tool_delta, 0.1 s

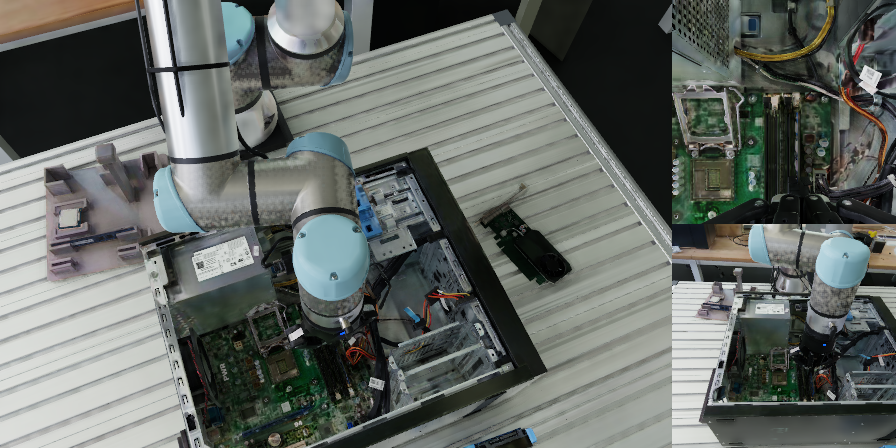R -5 830 237, 0 100 0, 93 0 36, 2. Camera 887, 0 89 46, 100 0 0

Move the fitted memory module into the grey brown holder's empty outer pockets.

R500500429500500506498
